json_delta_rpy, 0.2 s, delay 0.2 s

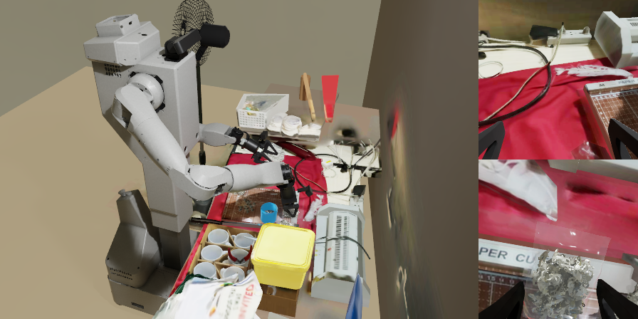R 616 0 74, 23 9 -97, 38 -93 0, 62. L 449 240 163, 93 -2 -36, 0 -100 4, 89. Camera 917 -1435 1336, -30 77 -56, 93 36 0

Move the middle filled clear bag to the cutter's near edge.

{"right": {"position": {"x": -0.1, "y": 0.0, "z": -5.1}}}
